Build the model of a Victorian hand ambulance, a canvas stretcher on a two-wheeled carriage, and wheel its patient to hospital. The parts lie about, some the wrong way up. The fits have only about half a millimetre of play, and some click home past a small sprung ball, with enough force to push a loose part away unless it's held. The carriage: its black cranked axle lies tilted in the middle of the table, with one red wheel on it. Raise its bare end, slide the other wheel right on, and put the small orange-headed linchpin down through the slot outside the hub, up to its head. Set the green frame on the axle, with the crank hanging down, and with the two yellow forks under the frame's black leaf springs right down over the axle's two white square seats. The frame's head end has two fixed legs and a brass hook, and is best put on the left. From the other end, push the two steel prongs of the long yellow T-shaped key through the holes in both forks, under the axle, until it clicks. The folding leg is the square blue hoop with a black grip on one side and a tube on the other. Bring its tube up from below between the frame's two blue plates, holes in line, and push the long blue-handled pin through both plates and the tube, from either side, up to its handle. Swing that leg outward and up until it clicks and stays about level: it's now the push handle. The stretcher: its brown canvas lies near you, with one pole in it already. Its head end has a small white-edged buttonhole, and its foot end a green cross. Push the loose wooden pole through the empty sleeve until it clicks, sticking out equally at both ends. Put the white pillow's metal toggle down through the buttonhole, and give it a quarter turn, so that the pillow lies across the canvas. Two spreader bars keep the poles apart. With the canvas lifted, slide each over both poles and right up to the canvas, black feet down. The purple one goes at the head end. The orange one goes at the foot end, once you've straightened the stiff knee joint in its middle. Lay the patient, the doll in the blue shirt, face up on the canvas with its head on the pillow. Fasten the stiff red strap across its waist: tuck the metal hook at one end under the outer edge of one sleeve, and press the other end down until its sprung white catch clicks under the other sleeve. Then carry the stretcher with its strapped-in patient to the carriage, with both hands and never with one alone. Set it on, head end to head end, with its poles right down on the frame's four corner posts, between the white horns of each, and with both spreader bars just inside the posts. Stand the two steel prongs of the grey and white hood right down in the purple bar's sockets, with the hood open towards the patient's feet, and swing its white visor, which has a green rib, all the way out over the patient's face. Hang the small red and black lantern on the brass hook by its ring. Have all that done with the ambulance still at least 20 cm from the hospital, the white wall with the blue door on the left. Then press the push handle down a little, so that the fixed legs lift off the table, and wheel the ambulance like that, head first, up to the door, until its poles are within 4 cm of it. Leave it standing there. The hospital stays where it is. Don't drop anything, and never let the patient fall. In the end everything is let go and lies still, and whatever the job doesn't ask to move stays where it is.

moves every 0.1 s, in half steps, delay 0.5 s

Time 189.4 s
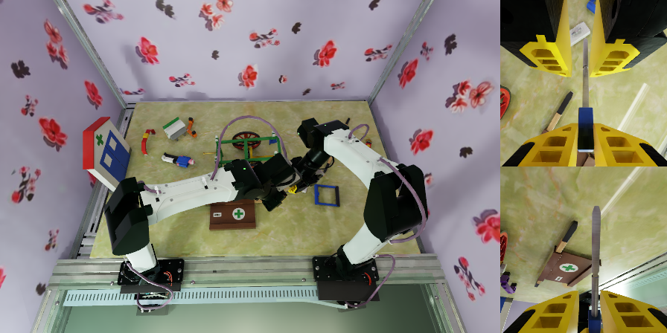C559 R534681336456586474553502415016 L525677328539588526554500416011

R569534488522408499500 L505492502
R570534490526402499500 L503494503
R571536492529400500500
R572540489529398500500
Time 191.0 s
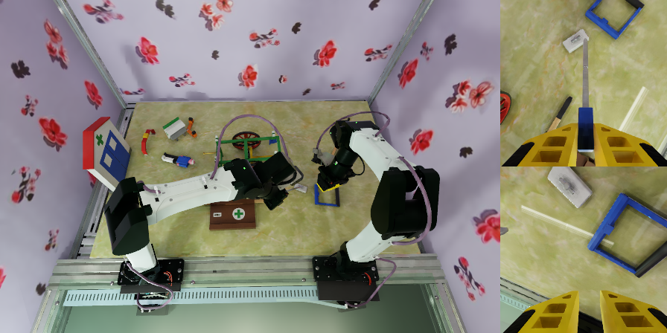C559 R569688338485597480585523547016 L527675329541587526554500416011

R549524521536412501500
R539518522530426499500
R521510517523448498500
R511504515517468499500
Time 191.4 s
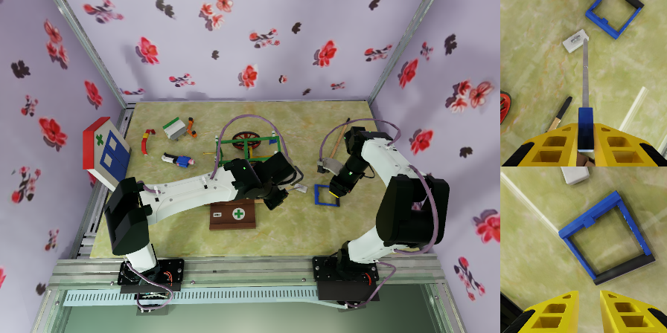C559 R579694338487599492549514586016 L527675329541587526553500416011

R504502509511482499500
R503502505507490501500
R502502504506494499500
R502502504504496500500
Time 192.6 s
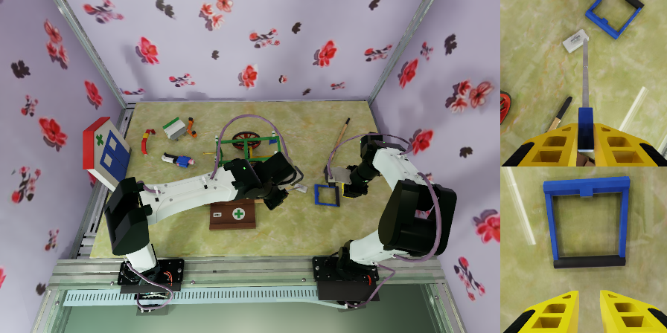C559 R586697341488599502514500599016 L527675329541587526553500416011

R493550503501496502540
R493548510501496502538
R494544511501496502529
R493540510499496503510
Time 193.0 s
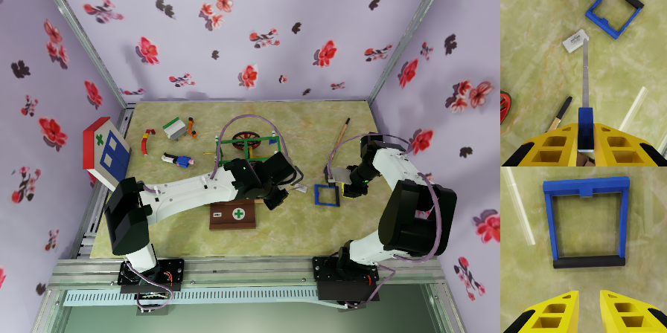C559 R586697341487599502514500599034 L527675329541587526553500416011

R494534507
R494530505
R493530503
R494532501
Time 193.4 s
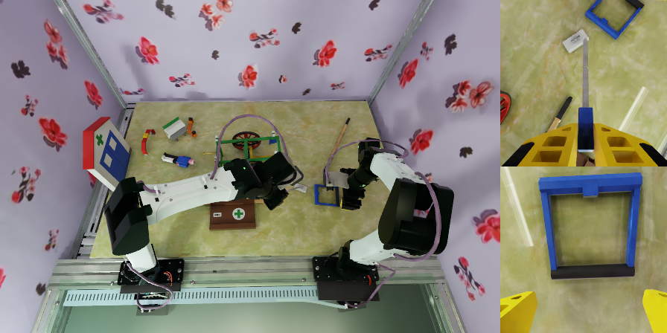C559 R585703340487599503513499599092 L527675329541587526553500416011

R494532501
R493528499
R494522501
R493516499
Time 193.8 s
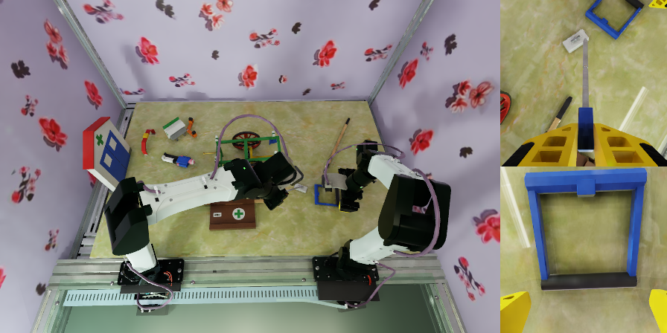C559 R585706341486599504512497599092 L527675329541587526553500416011

R492514497
R493514494494500501500
R493514494494500501500
R494512496
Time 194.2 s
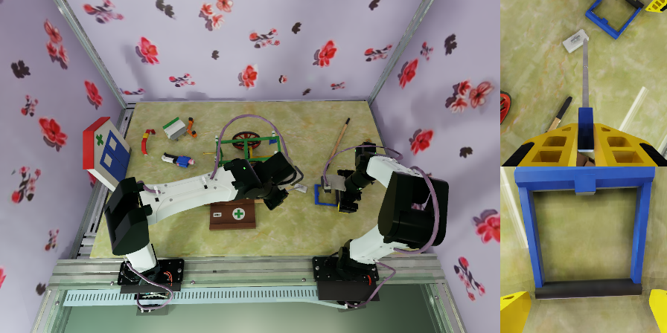C559 R585708342486599505512497599092 L527675329541587526553500416011

R497508497
hold
hold
hold
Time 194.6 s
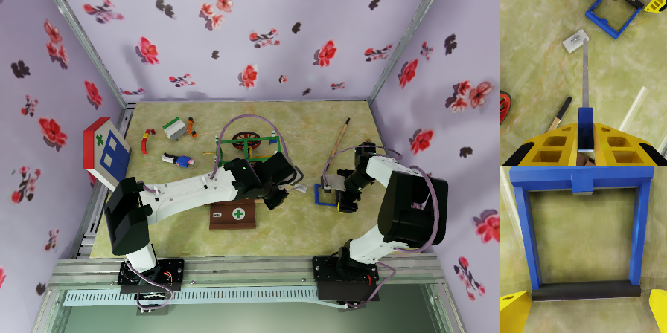C559 R585709342486599504512498599092 L527675329541587526553500416011

R500500500500500500460
R500500500500500500460
R500500500500500500460
R500500500500500500460
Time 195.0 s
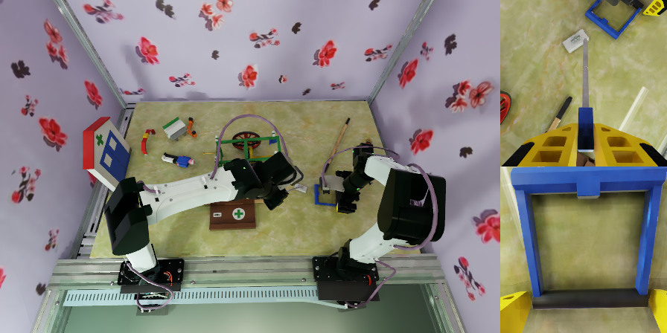C559 R584710341486599503512499599092 L527675329541587526553500416011

R500500500500500500460
hold
hold
hold
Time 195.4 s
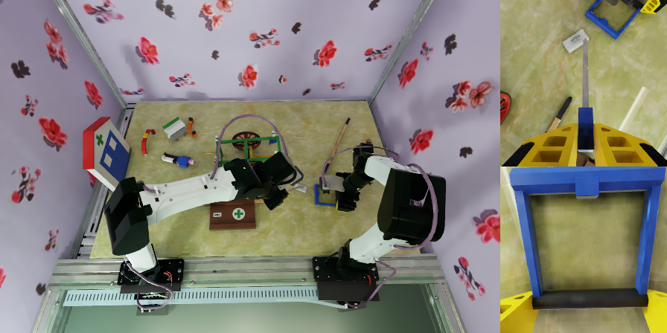C559 R584710341486599503512499599079 L527675329541587526553500415011

hold
R498474501
R497446503499500503490
R468436537501494522490
R443428572503490540490
R411434607502486563490
R389448613498482578490
R376448614496480588490
R370440615499478593490
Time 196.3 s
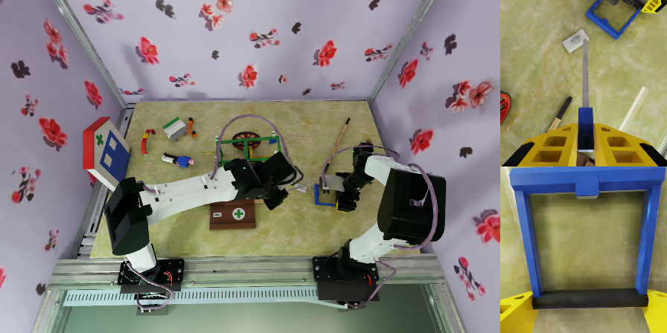C559 R584707342485599502512500599079 L527675329541587526553500415011

R380440602500480586490 L500506500506484495490
R392446585501482579490 L501510502514470491490
R424474541497488556490 L500520504521448484490
R453500513496494539490 L493522510530428479490
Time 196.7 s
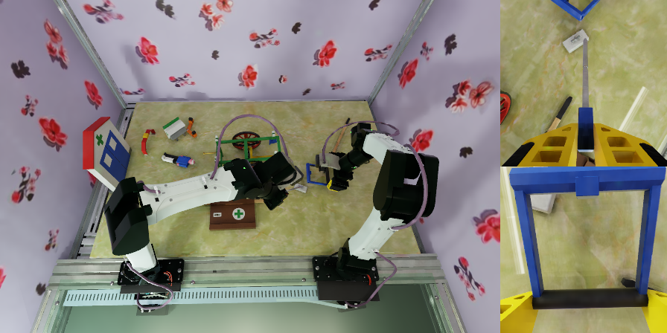C559 R571702363456590503506500600079 L527675329541587526553500415011

R475500494496498524490 L491512519538414472490
R487492495499498516490 L492500530543406465490
R491488495499498512490 L491498537544400462490
R494490496500498509490 L486510537545398464490
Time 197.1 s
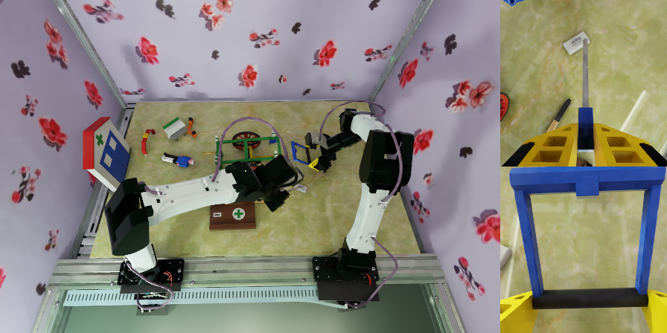C559 R556699381428569499496498600079 L528679328540586531559502419011

R494492496500498509490 L479526536543398469490
R494492496498498510490 L477526531542402472490
R496492495497500508490 L476506529541416474490
R497494495 L467496524537430481490
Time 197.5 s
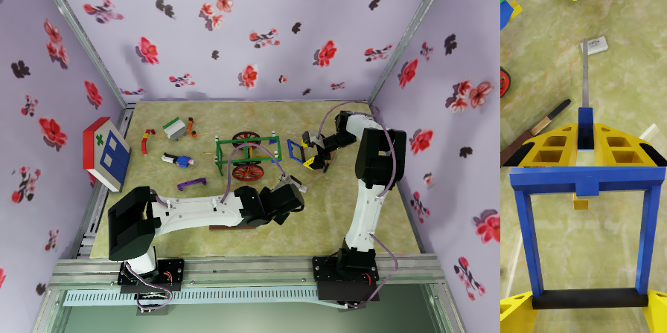C559 R554700381423564497496499600079 L529681327532573561587504450011

R499492498 L460494518527452492490
R501492497 L460496514520468500490
R502494499 L462498509516480506490
R503496501 L468500508513486509490
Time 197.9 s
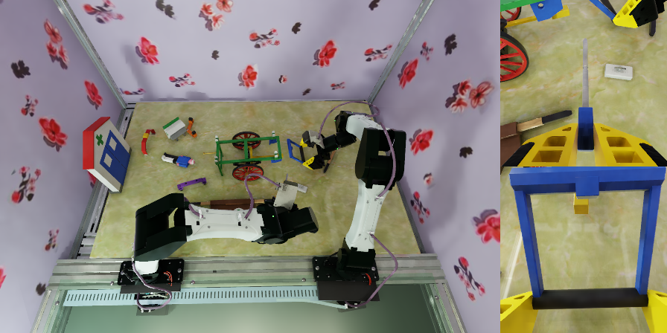C559 R553700380422562497495499600079 L531687329514561578599497485011

R501496502 L472504506512490512490
R502496504 L476504505512492512490
R502496504 L480504505509496511490
R502496504 L486500502508498507490
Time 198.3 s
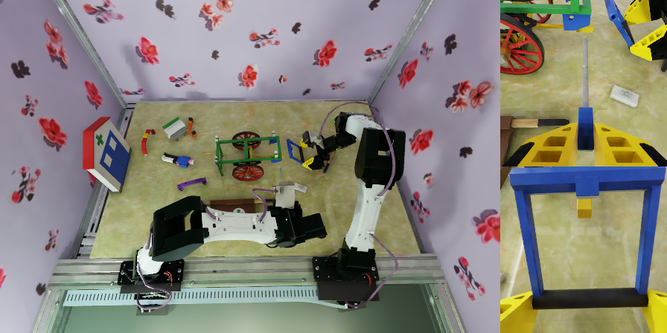C559 R552700380421561496495500600079 L530686331505555583599488502011

R502496504 L492500502505498506490
L493502499
L495504498
hold
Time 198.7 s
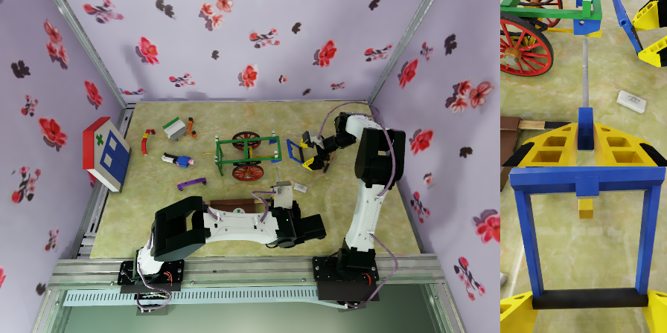C559 R552700379421561496495501600079 L528686331500552585599491505011

hold
hold
R495510498
R488520497
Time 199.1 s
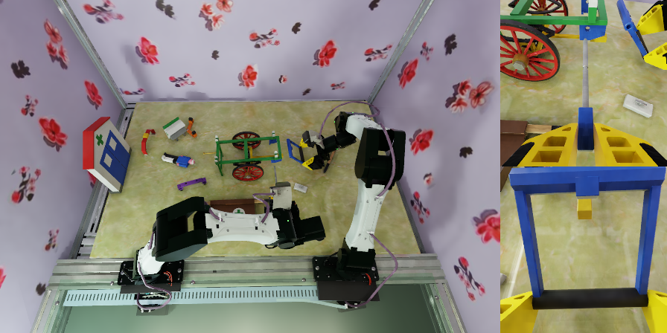C559 R552700380421561496495500600079 L526686331498550587600494506011

R480526496
R476534496
R470532496
R469526499
R478520504
R479516503
R482514504
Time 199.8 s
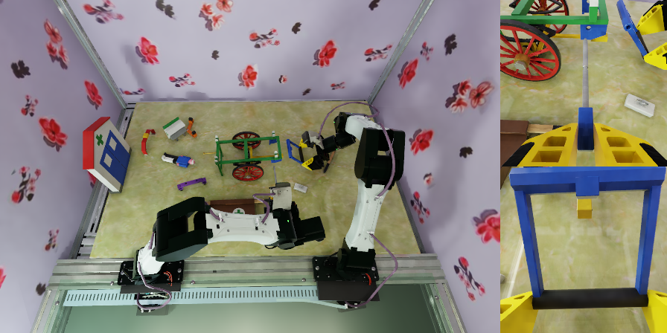C559 R551701379421561496495501600079 L526686331498550587600494506011

R481514502
R478512501
R477510502
R477510502
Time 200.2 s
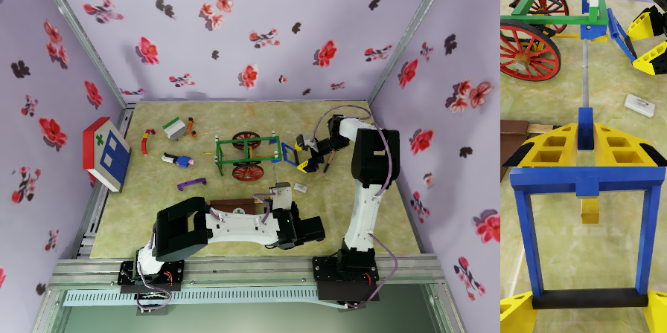C559 R548703379421561495495501600079 L526686331498550587600494506011

R482506504505504502490
R489502505505504502490
R494500505505504502490
R495496504505502502490
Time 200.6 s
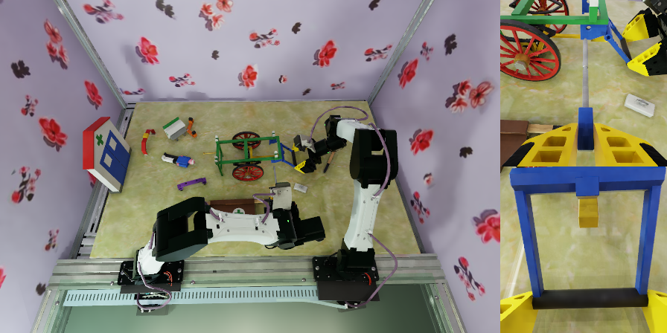C559 R545705378421561495495502600079 L526686331498550587600494506011

R495496504505502502490
R495496504505502502490
R495496504505502502490
R495492504
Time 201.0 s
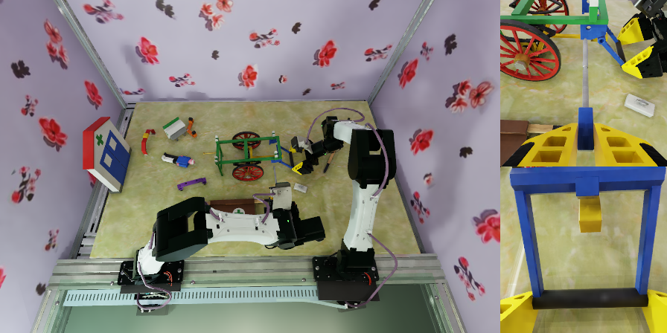C559 R544706378421561495495502600079 L526686331498550587600494506011

R497492503
R497492503
hold
hold
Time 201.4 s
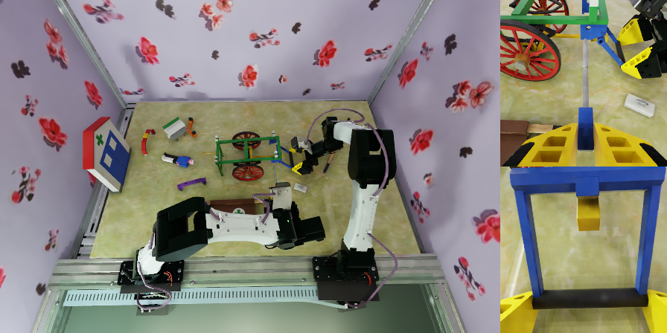C559 R543707378421561496496502600079 L526686331498550587600494506011

hold
hold
R497500497
R492498497
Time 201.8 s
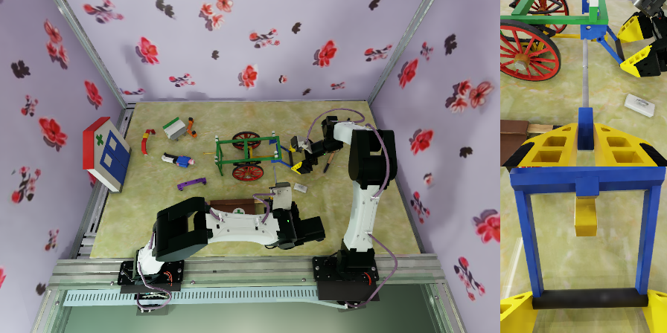C559 R543706379421561497497500600079 L526686331498550587600494506011

R490496498
R489494501
R492490502
R494490501
R493488499
R493488499
R493490499
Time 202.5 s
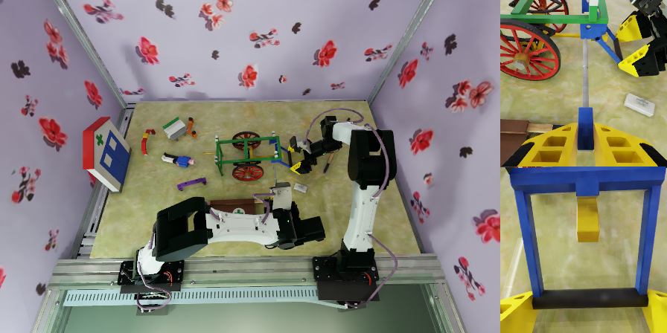C559 R541705379421561497496500600079 L526686331498550586600494506011

R493490499
R494492501
R493490499
R493490499
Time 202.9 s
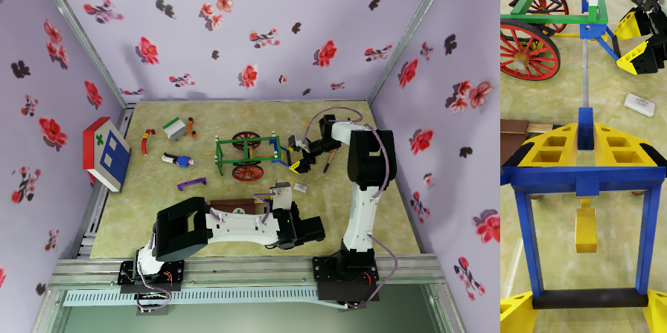C559 R540704379421561497496500600079 L526686331498550586600494506011

R492488502
R492490502
R494490501
R496492500
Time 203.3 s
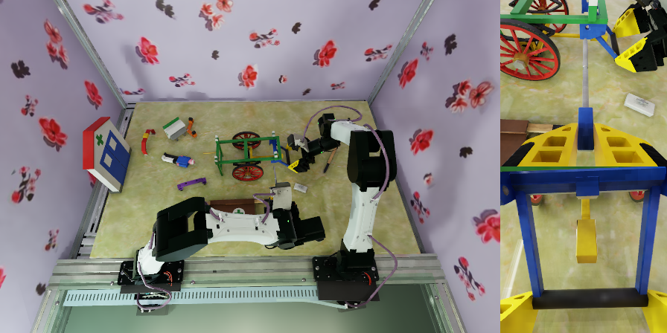C559 R539703379421561497496500600079 L526686331498550586600494506011

R498492501
R499496503
hold
hold
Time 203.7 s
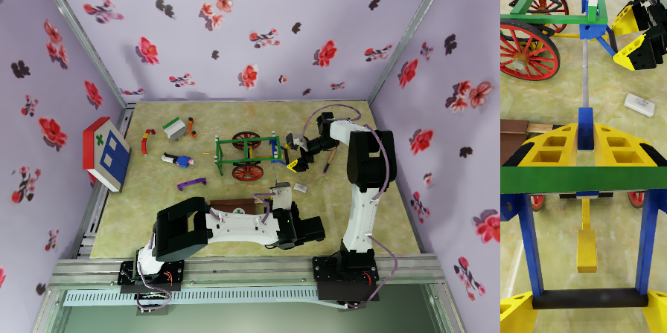C559 R538701378421561497496500600079 L526686331498550586600494506011

hold
L501500506
L500500513500502500490
L500500515
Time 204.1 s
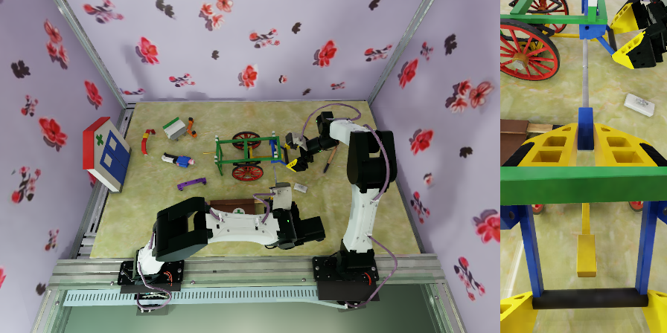C559 R538700378421561497497500600079 L526686331498550586600494506011

L499502518
L497502521502504499490
L493502523
L492502517
L494496511
L494494507
L492494506
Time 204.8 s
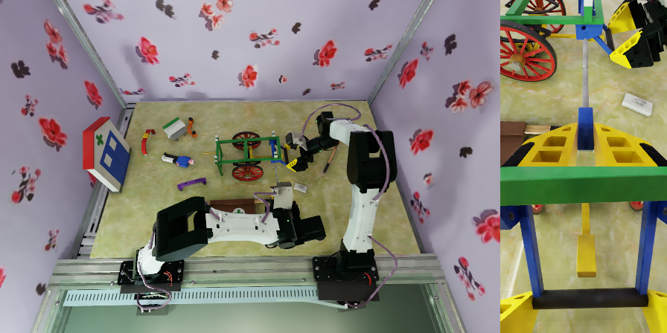C559 R538700378421561497497500600079 L527686332499550586600494504011

L492494506
L490496507
L492492506
L495490504
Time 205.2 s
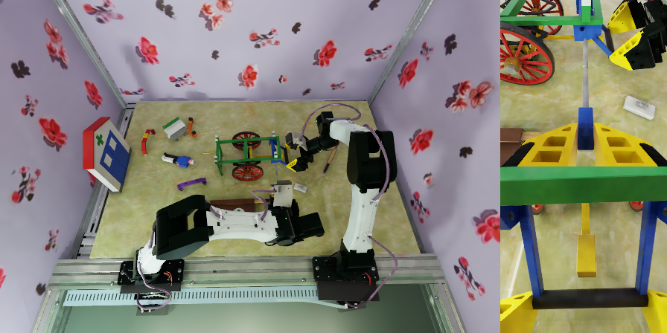C559 R538700378421561497497500600079 L527687334500550587600495503011

L501488502
L500494500
hold
hold
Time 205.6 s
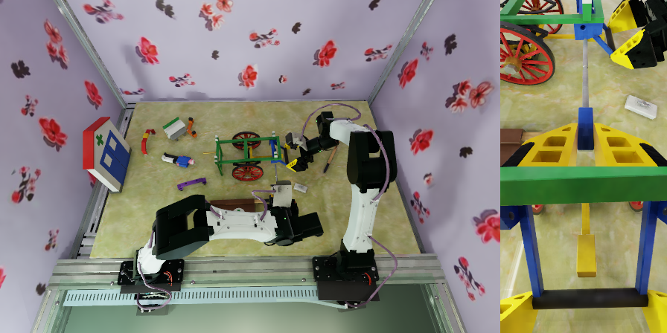C559 R538700378421561497497500600079 L526688334499550587600496503011

hold
hold
hold
L500500504
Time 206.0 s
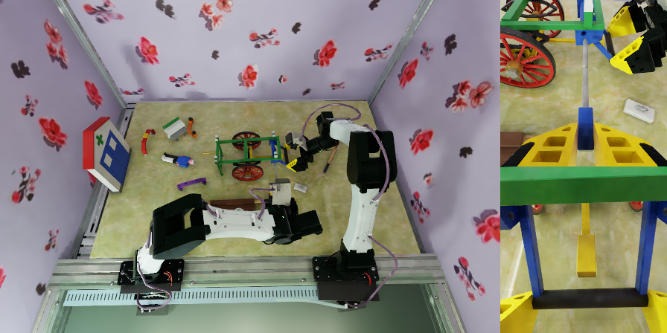C559 R538700378421561497497500600079 L526686335500550587600494503011

L500500509
L499500512
L500500513
L501500513
L501500513
L501500513
L501500513
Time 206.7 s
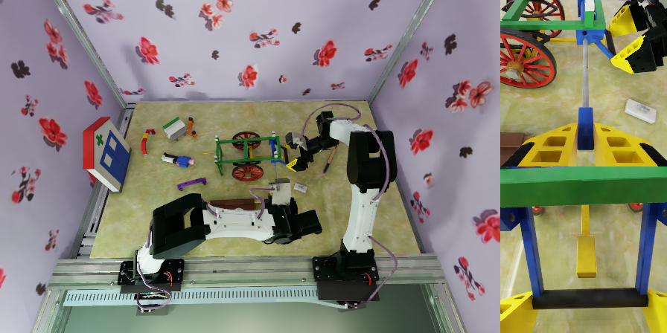C559 R537700379421561497497500600079 L526686336500550587600494503011

L502500508
L501500506
hold
hold
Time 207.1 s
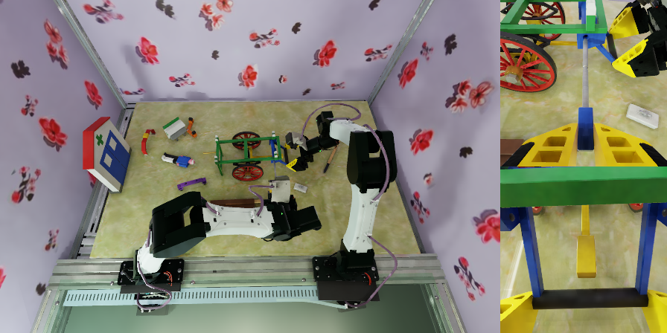C559 R537700379421561497497500600079 L526686337500550587600494503011

hold
hold
hold
hold
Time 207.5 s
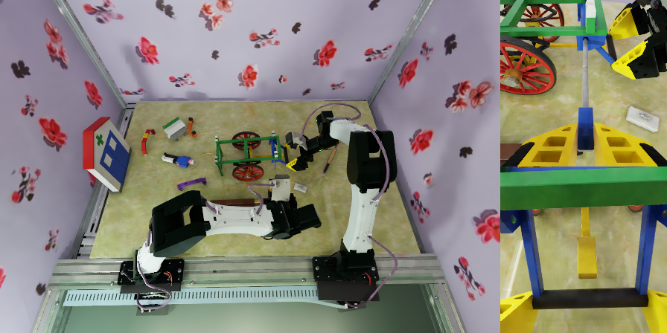C559 R537700379421561498497499600079 L526686338500549587600494503011

hold
hold
hold
hold
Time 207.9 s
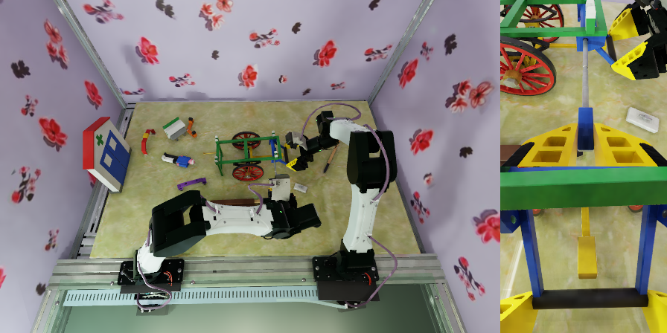C559 R537700379421561498497499600079 L526686339500550587600494503011

hold
L502502504500498500490
L502502508
L503502512
L502502514500496500490
L504500518
R500502496 L506500517
R500502496 L508500516
R500502496 L507502515
R501502493 L506502513
R501502493 L507504510
R501502493 L507504510
